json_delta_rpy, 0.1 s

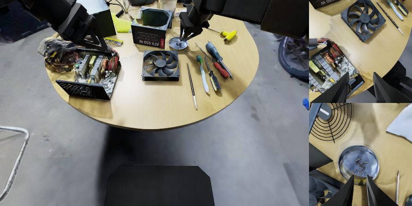R 734 -95 46, 18 26 -95, 34 -92 -19, 21. L 522 169 178, 17 -45 -88, -68 -69 23, 39. Base. Camera 219 25 407, 50 0 -87, 0 -100 0

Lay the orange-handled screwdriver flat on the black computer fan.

{"right": {"position": {"x": -7.9, "y": -8.0, "z": 5.1}, "rotation": {"roll": -0.5, "pitch": 0.4, "yaw": -0.1}, "grip": 0.22}, "left": {"grip": 0.40}}
